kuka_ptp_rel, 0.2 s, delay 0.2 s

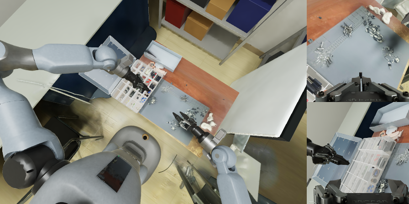R joints -4 18 -52 105 107 -27 -27, 421 -81 188, 21 91 -36, 45 -42 -79, 81. L joints 132 28 -76 -100 -91 26 33, 443 132 149, 9 -70 -71, -76 -51 41, 4. Camera 297 -17 896, 14 11 -98, 58 -82 -1

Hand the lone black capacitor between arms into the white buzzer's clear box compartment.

R: PTP_REL {A1 0.06, A2 -1.07, A3 0.07, A4 0.53, A5 0.03, A6 -0.12, A7 -0.08}
R: GRIP(102.8)
L: PTP_REL {A1 -4.20, A2 1.76, A3 4.82, A4 0.61, A5 2.55, A6 -1.62, A7 0.81}
L: GRIP(0.0)
